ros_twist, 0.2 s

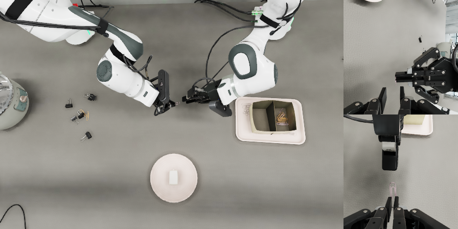R 467 0 136, -1 56 -83, 100 4 1, 8. L 460 64 166, 0 -81 -59, -1 -59 81, 26. Camera 835 42 1035, -34 -4 -94, -1 100 -4

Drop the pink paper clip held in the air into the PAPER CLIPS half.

right_twist: {linear: {x: -0.001, y: -0.003, z: -0.001}, angular: {x: 0.00, y: 0.00, z: 0.00}}
right_gripper: {position: 0.000}
left_twist: {linear: {x: 0.001, y: 0.001, z: 0.002}, angular: {x: 0.00, y: 0.00, z: 0.00}}
left_gripper: {position: 0.026}
